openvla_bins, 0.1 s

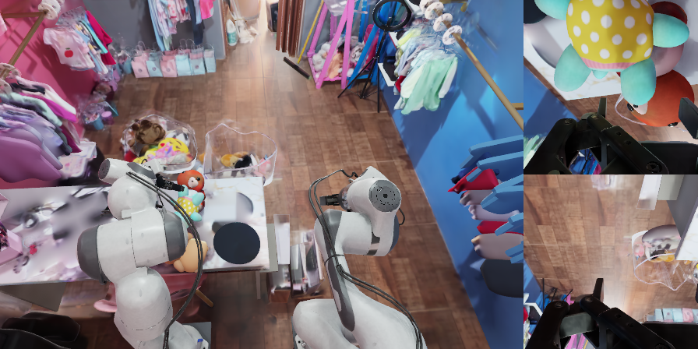R 252 82 989, -3 11 99, -100 6 -4, 88. L -360 54 1284, 43 21 88, -87 -17 47, 72. Camera 1270, 0 -57 -82

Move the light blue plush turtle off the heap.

128 128 128 128 128 128 255 131 130 135 128 128 128 210
